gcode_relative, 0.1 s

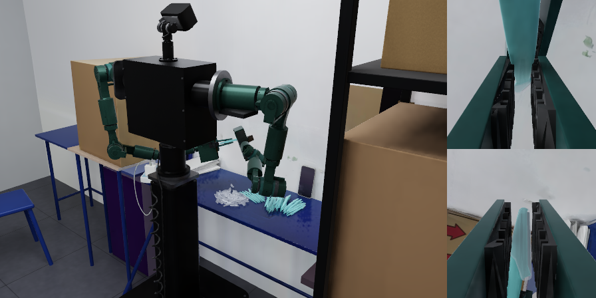R 463 61 288, 71 69 -14, 14 -34 -93, 12. L 421 94 279, 68 -70 20, -8 -34 -94, 10. Camera -1037 -1085 920, 72 60 -34, 64 -77 0

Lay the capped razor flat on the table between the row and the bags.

T1 G91 G1 X-1.9 Y1.6 Z-1.0 A0.0 B0.1 C0.2 S27.4
T2 G91 G1 X0.9 Y0.9 Z-0.4 A0.0 B0.0 C0.0 S0.0
